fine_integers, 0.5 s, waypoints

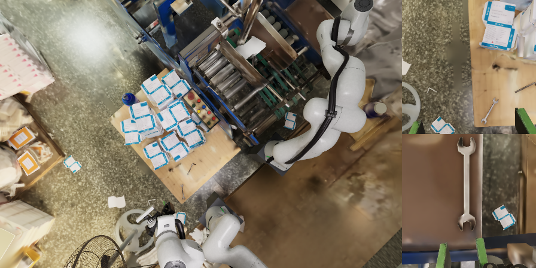R 271 -928 364, -7 -30 -95, -100 -4 9, 30. L 343 385 473, 46 1 -89, -3 -100 -3, 88. Camera 380 50 1466, 5 -6 -100, -74 -68 0
27132,-92752,36370,20774,-19695,2231,3013,34289,38507,47301,-30292,535,-7420,8759

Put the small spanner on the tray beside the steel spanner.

31318,-78088,49477,24878,-14908,3061,3018,34230,38725,47503,-30294,547,-7357,8760
